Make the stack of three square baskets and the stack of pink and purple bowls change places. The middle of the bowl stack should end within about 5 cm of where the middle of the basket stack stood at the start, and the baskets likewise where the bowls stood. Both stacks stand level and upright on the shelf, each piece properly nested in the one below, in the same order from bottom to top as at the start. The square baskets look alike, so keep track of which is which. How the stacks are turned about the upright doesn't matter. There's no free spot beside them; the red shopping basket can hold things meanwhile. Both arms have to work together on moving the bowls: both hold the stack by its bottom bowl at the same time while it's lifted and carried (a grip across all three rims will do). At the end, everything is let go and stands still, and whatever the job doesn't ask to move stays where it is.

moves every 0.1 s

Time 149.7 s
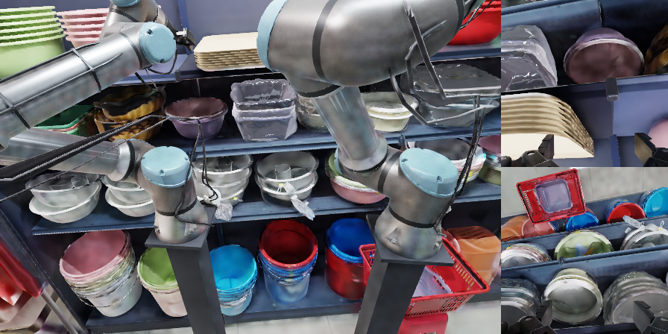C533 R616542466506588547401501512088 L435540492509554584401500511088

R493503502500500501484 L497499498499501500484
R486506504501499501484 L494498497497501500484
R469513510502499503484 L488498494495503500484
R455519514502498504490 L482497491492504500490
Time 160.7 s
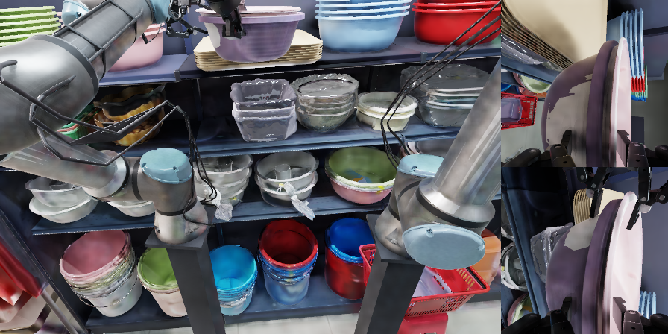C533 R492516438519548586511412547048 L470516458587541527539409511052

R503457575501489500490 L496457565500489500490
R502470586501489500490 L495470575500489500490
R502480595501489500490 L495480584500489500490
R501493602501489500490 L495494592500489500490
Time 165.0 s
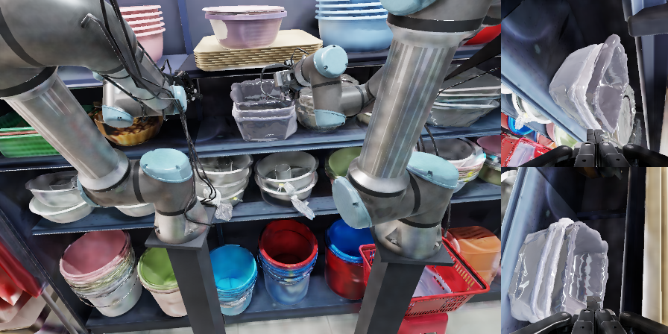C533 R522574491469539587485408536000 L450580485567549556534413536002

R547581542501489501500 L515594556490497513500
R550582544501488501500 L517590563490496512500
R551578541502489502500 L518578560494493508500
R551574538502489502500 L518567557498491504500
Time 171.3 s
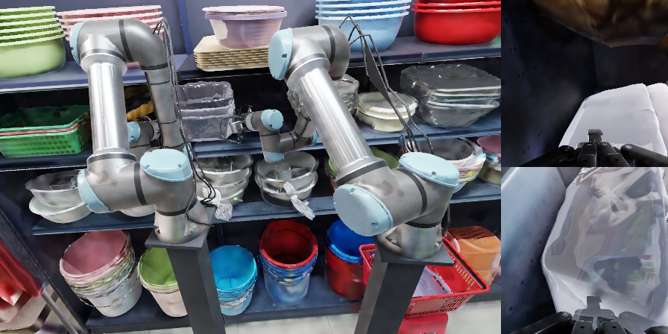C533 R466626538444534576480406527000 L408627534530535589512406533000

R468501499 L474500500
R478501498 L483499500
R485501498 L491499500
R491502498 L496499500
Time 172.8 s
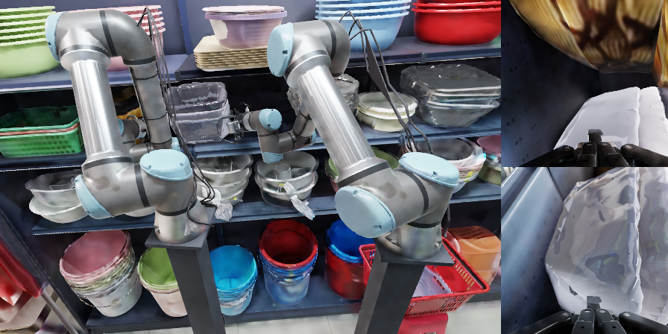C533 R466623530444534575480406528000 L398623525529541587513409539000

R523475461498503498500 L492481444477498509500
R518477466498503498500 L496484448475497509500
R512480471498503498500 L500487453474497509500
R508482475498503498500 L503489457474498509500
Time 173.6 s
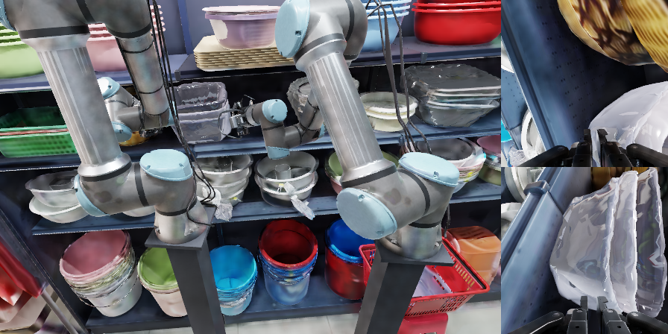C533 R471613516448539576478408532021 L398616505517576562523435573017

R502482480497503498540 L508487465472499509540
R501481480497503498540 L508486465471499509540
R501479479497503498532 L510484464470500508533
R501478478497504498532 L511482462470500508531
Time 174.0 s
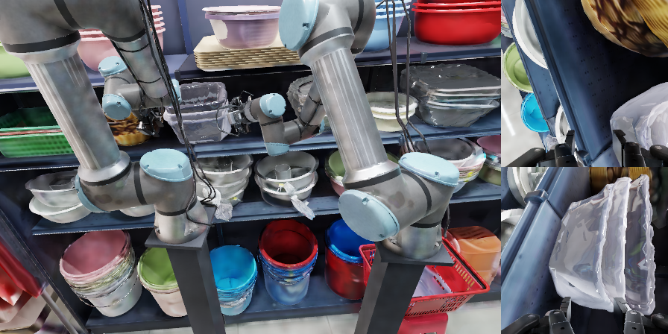C533 R471608511451541577478409534058 L400613497511590542526456586052

R501473474497505497521 L513478460469502509526
R502470471497505497506 L515474457469503509514
R505458461496507496500 L521462452473508508500
R507447452495508496500 L527452448477512508500
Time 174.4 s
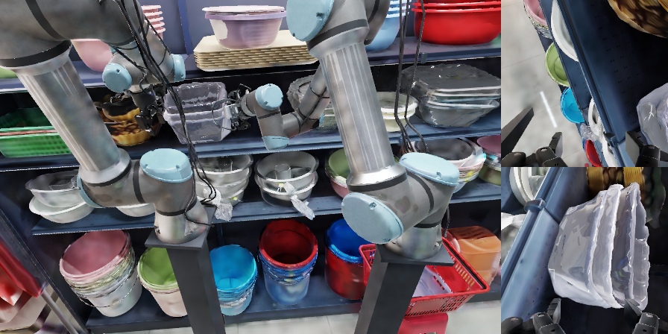C533 R472601505455544578477410538072 L403607487505598518531481593072

R513434444495510496500 L533438450490518504500
R517424438495511495500 L537427454502523501500
R522416438496511496500 L541416466516527496500
R526411438497512496500 L544409477526529491500
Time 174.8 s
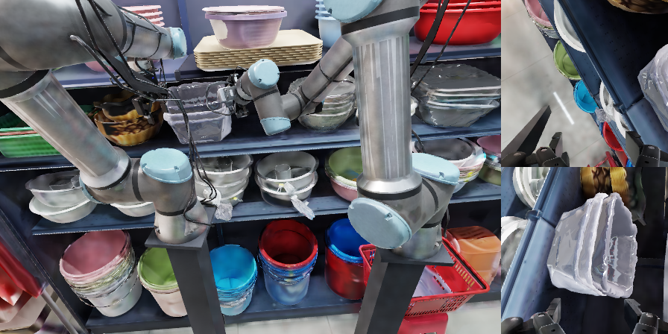C533 R475583491464549579477413543072 L412591477507599516547483587072

R528409445497512497500 L546403491531528487500
R530408451498512498500 L546398502533526483500
R530408461498512499500 L546396514531523481500
R530408469498512499500 L545394522528521480500
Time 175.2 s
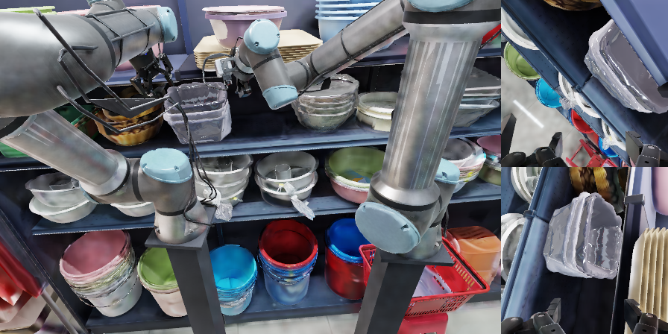C533 R481562479473551581480414548072 L423568477525590537559456567072

R529409476498512500500 L545395529524519479500
R528410482499512500500 L545395533521518479500
R528410487499512501500 L545397537518518478500
R528411491499512501500 L545398540516518478500
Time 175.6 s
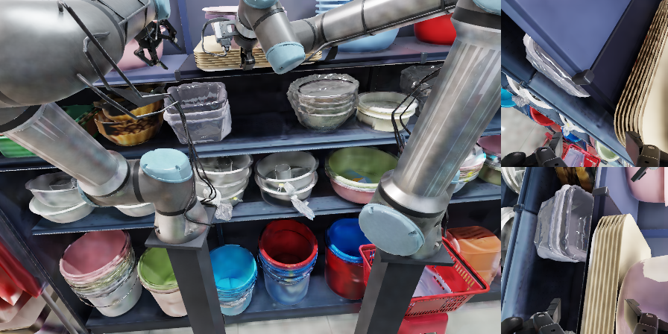C533 R488540474481552583485415550072 L434543484546576546559435548072

R527414496499511501500 L546403541513518478500
R526417500499511501500 L546408542511518478500
R523430507499510501500 L546422541509517481500
R520441514499509501500 L546435539507515483500
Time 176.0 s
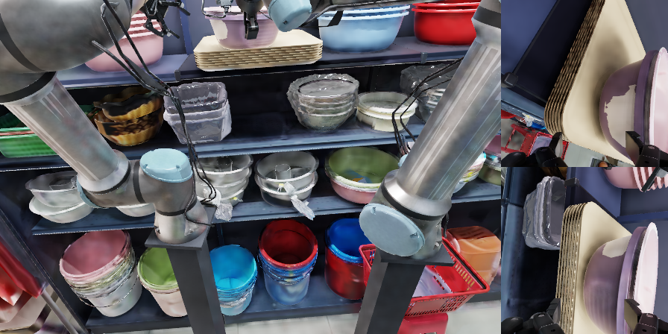C533 R494521474488553584491415552072 L445521494565561545552421533072

R515461520499507501500 L543456534505512487500
R510478525499506501500 L540474529503509490500
R506490521499504501500 L529487520502505494500
R503497515 L519494513501503496500
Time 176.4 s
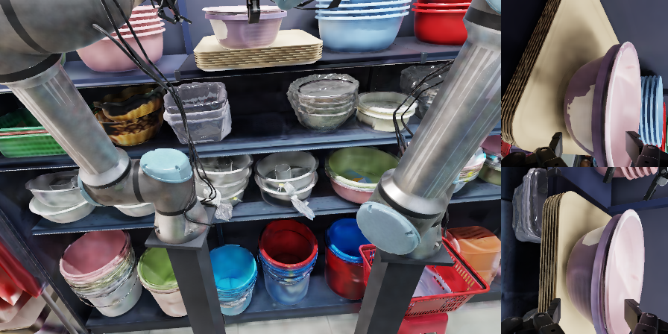C533 R496513479492553584494415553072 L454513502574554541547416526072

R501499509 L511498507
R500500505 L506499503
R500501503 L503500501
R500501502
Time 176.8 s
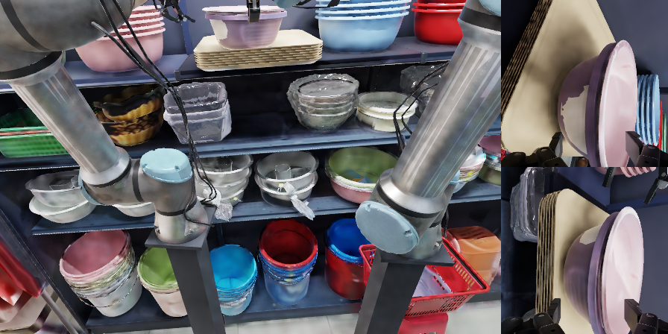C533 R497513480492554584495416553072 L456512503575553541546415526072

R500501502
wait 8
R501504509 L508505509
R502508518 L517511517500500501500
R503513530 L527519524
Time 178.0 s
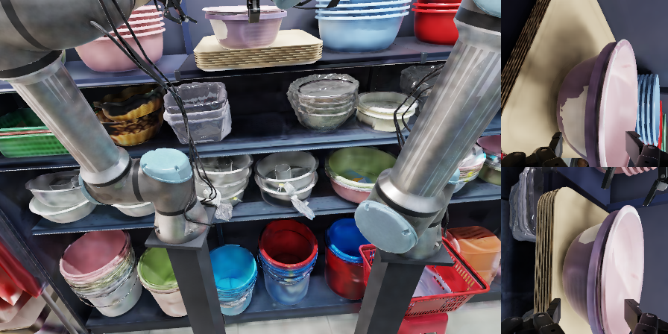C533 R497514482492554584495416553072 L458514504575552540546415526072

R503517538 L534525529
R503520541 L535525527
R502521541501500500500 L533524524
R501519536 L524517517
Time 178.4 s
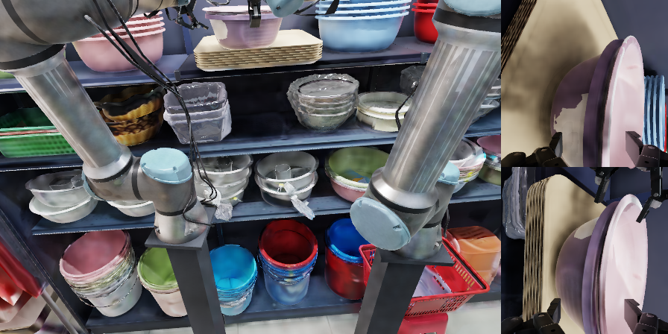C533 R497518492492553584495415553072 L466519511575553540546415526072

R500518530 L516511511
R500513521500500500460 L509506506500499501460
R500509513500500499460 L505503503500499501460
R500505507500500499460 L502502501500499500460
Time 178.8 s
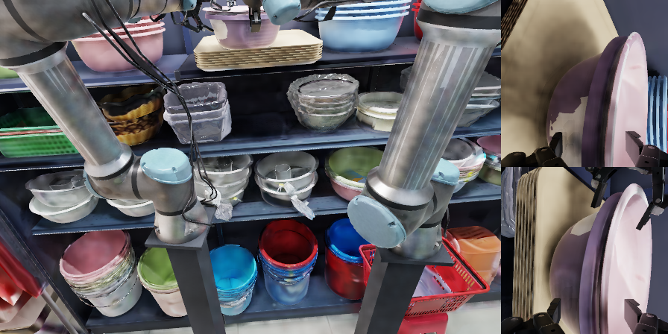C533 R497521497492553584495415553065 L469521513574553541547415526067

R500503504
R500502502500500500460 L500500500500500500460
R500501501500501500460 L500499500500500500460
R500497500500501500460 L500495499500500500460
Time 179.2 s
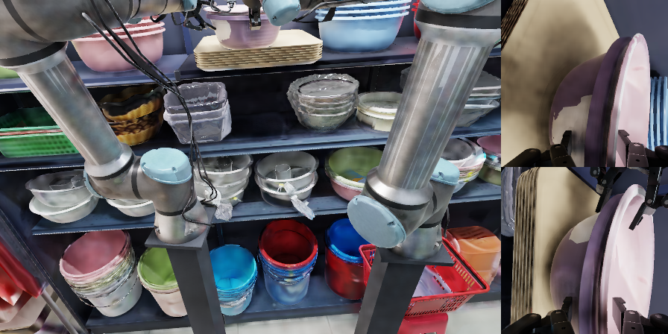C533 R497521498492553584495415553048 L469522513574553541547415526052

R500492499500501500460 L500491498500500500460
R500486495 L500484495
R500480492 L500479491
R500480490 L501478490
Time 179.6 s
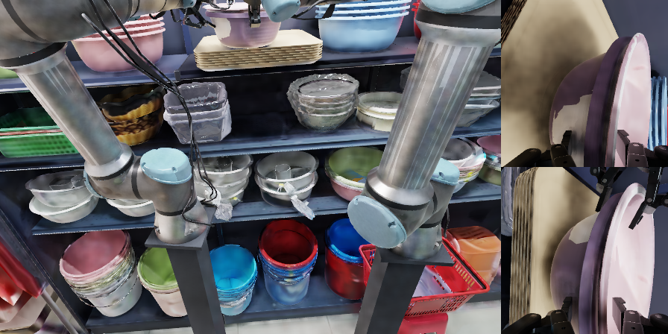C533 R497519497493553584495415553048 L469519512574554541547416526052

R500481489 L501480489
R500486491 L501485491
R500491494 L501489494
R500495496 L500493496
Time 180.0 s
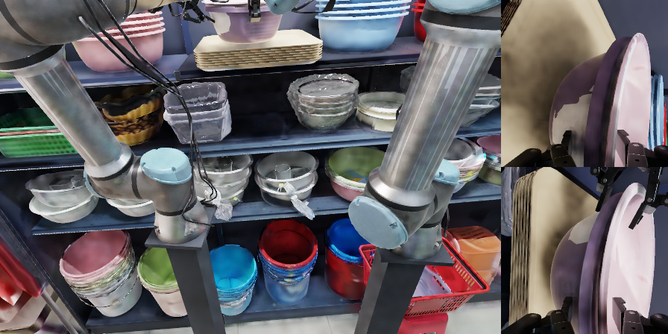C533 R498516495493553584495415553048 L469516510574554541547416526052

R500497497 L500495497
R500498498 L500496498
R500498499 L500497499
L500497499
L500497499
R500493493 L500492494
R499487488 L500486488
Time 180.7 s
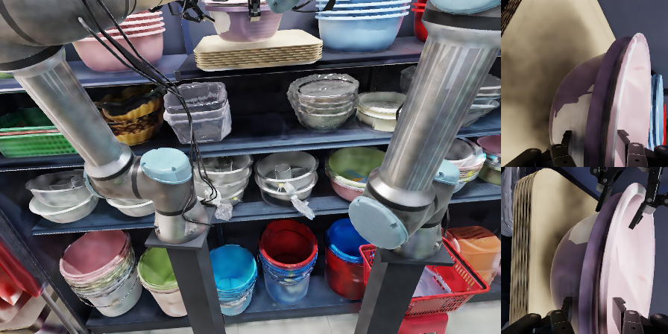C533 R498515495493553584495415553048 L469515510574554541547416526052

R499479475 L501477475501501500490
R499472464500501501490 L501470465
R499467446500502501490 L500465448501502500490
R498463431 L500462434500503500490
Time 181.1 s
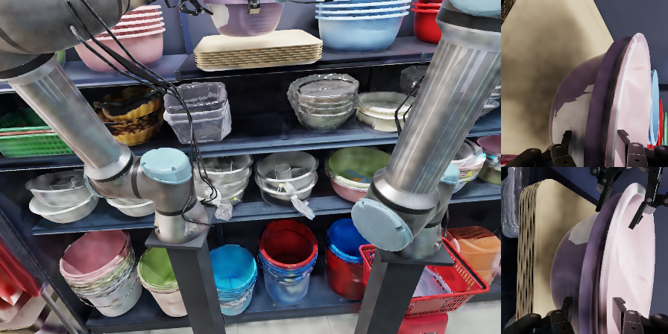C533 R497509487494553585496415553048 L469509502574554540547416526051

R497469415500504500490 L499468419500504500490
R495476404500505500490 L499475408500506500490
R494495398500507500490 L498494404500507500490
R492512396500508500490 L497511403500509499490
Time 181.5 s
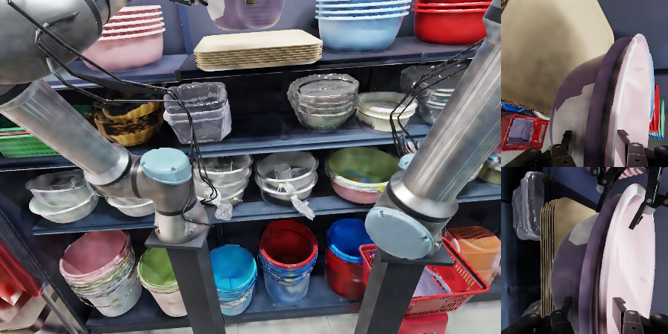C533 R496503465497553585498415553048 L468503482576554537548416524051

R490530401500510500490 L497529410500511499490
R489544407500512500490 L497543417500513499490
R489553418501513499490 L498552429500514499490
R489558427501514499490 L499557438500515499490
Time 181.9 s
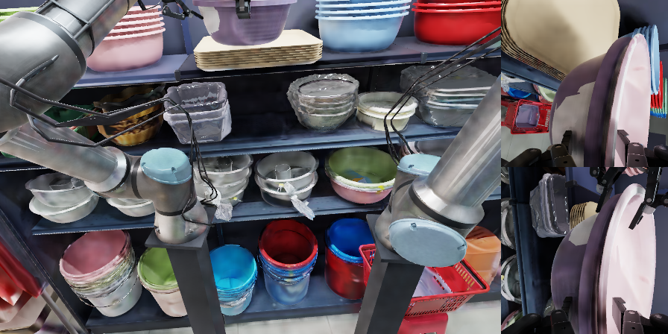C533 R494512442505554584504416554048 L467512462579554530550416519051

R489562436501515499490 L501561448500516500490
R490565443501516499490 L502564455500516500490
R491573448501517499490 L505572461500517500490
R492580452501517500490 L507579465500518499490
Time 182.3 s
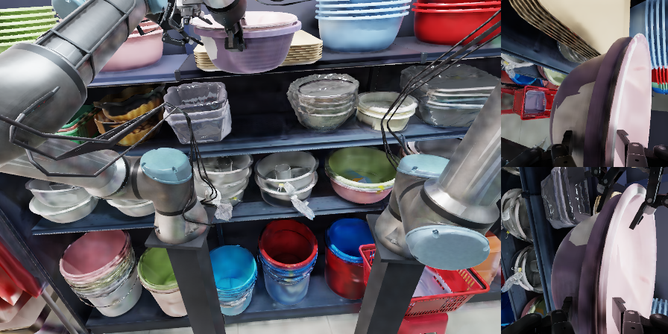C533 R491527428516554583510416553047 L468527450582554519553416512051

R496590462501515500490 L510589473500516499490
R501598471501513500490 L512597480500514499490
R507601488501508500490 L513600493500508499490
R513602502501503500490 L515601503500503499490
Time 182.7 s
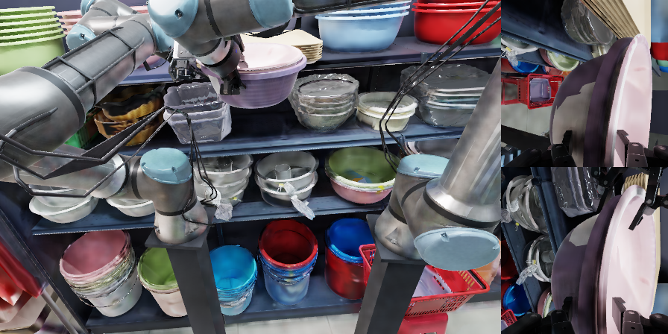C533 R491550421525553581516415551047 L470550446584554509553416506051

R516593518500499500490 L514592515500499499490
R518584529500496500490 L513583524500496500490
R518572539500495499490 L512570533500495500490
R517562545500494499490 L511561538500494500490
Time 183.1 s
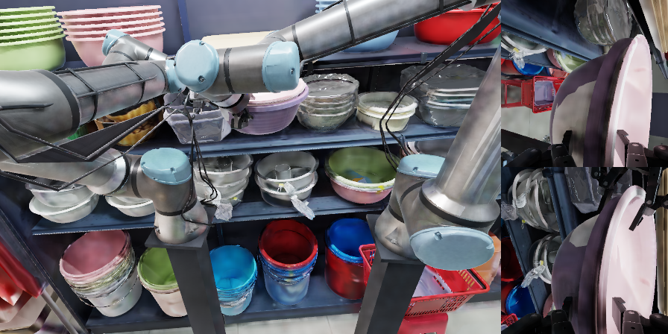C533 R494570426523553581515415551047 L473570451584554511553416507051

R516553549500494499490 L510552542500494500490
R516547552500494499490 L509547545500494499490
R515542554500494500490 L509542547500494499490
R515539556500493500490 L508539548500494499490
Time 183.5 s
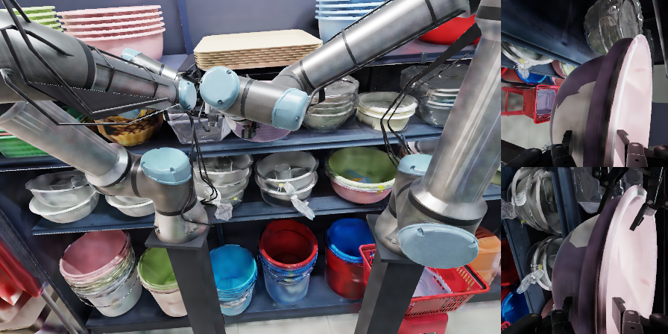C533 R497582439520553582512415552047 L475582462583553516553415510051

R516536557501493500490 L509536549500493499490
R517535558501492500490 L509534549499492500490
R519533559501490500490 L510533549499490500490
R520532560500489500490 L511532548499489500490
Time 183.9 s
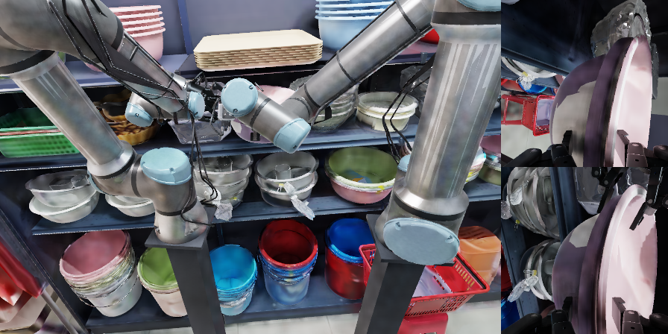C533 R501591452514553583509415553047 L477590474582554521552416513051

R523532563500486500490 L512532549500486500490
R525532566500483500490 L513533550500484499490
R527532572501480500490 L514532552500480499490
R529531578501476500490 L514532555500477499490
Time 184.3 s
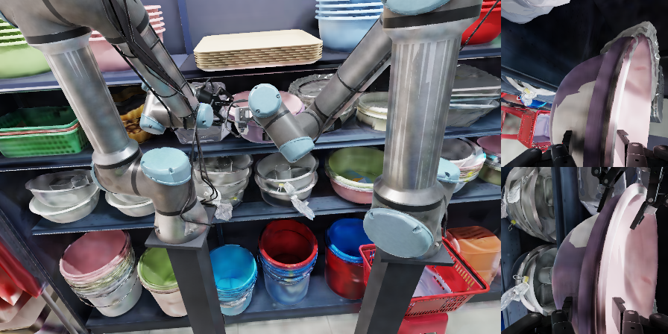C533 R507599468503554584502416554047 L480598487578554532550416520051

R528528581501474500490 L514529556500475499490
R527525584501473500490 L513526556500474499490
R525522586502472500490 L512524557500473499490
R523520588502471500490 L512522558500472499490
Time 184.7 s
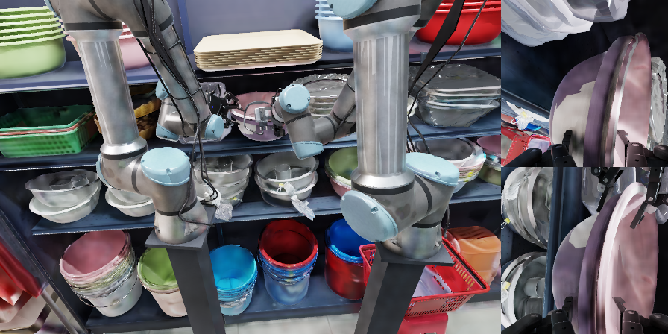C533 R513606489485554583490416553047 L483605500569554548544416530051

R519520584502472500490 L511521555500473499490
R516519580502474500490 L509520553501475499490
R513519567501478500490 L508520544501479499490
R510519556501482500490 L506520537501482500490
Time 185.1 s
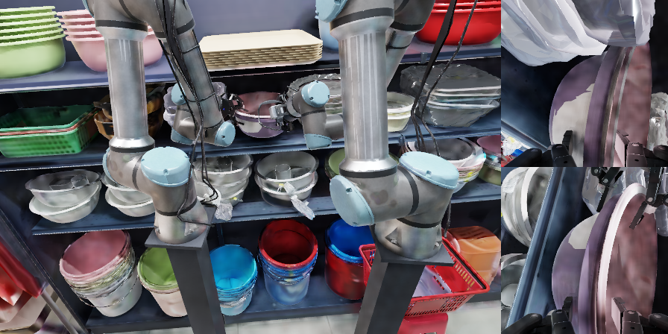C533 R517611508467554578479416549047 L485610513558553561537415539051

R507519542501487500490 L505519528500487500490
R505519531501490500490 L503519521500490500490
R503517521500494500490 L502517514500494500490
R502515513500496500490 L501515509500496500490
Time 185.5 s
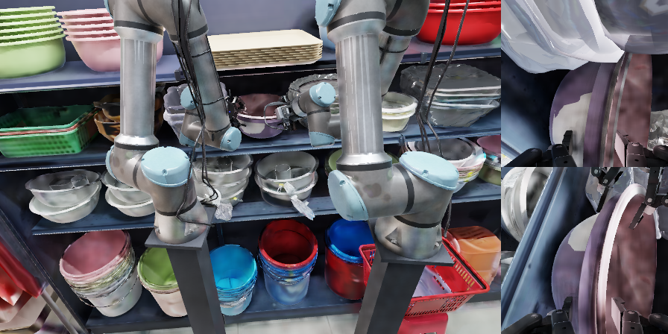C533 R518615516460553575475415547047 L486615519552554566533416542050

R501512508 L501512506
R501509504 L501509503
R501506503 L500506502
R500504501 L500504501
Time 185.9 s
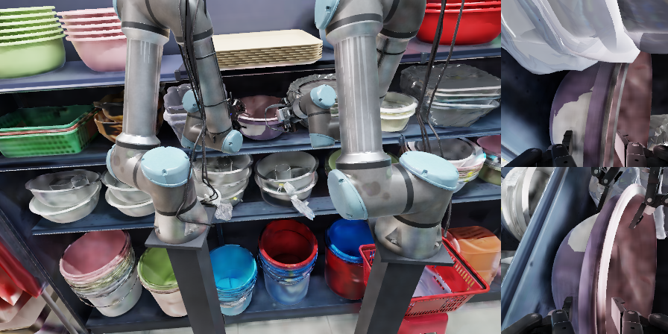C533 R518617518459554574474416547047 L486617520551554567533416542050

R500502501 L500502501
hold
hold
R500501500500500500526 L500500500500500500522
